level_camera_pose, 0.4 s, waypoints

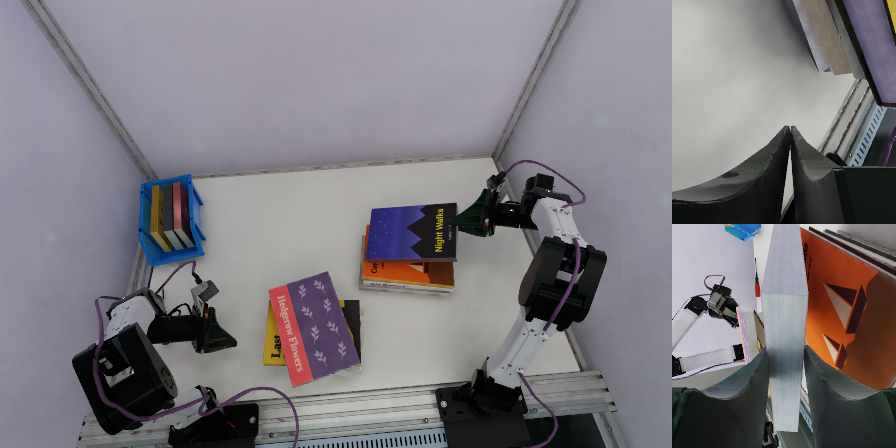R 283 795 514, -87 32 37, 36 93 5, 23. L -267 890 249, 82 53 23, 55 -63 -55, 0. Camera 976, -2 84 54, 100 2 0
R571699379413532537536593505023 L433723312582553523555437445000

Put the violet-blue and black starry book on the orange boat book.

R569700374409526531526596496000
